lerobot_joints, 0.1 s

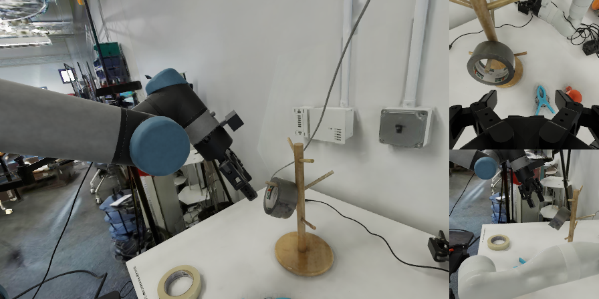R joints -183 -90 116 -141 -108 25, 545 32 288, 38 -33 -86, -55 -83 7, 85. Camera 274 -325 538, 50 81 -32, 82 -56 -14
{"j1.pos": -182.9, "j2.pos": -89.9, "j3.pos": 115.8, "j4.pos": -140.8, "j5.pos": -107.7, "j6.pos": 25.3, "grip.pos": 100}

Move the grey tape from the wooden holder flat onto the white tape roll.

{"j1.pos": -174.7, "j2.pos": -79.1, "j3.pos": 116.4, "j4.pos": -160.9, "j5.pos": -114.4, "j6.pos": 28.8, "grip.pos": 100}
